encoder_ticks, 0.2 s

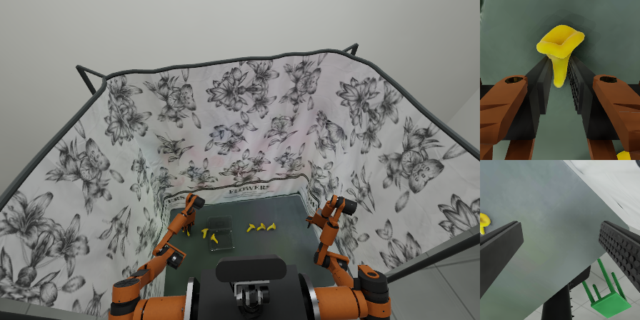R joints 132 -84 -72 -105 -14 147 16, 374 -400 220, -2 1 -100, -71 -71 0, 73. L joints -121 -90 123 -63 -11 106 -70, 498 371 35, -20 22 -96, 64 -71 -29, 17. Camera -83 17 1347, 67 -1 -74, -5 -100 -2
3549,1087,1227,850,1890,3721,2233,73,668,1028,3447,1327,1924,3259,1251,17

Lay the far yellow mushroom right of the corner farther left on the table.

3549,1087,1227,850,1890,3721,2233,73,661,1030,3437,1370,1923,3225,1246,14
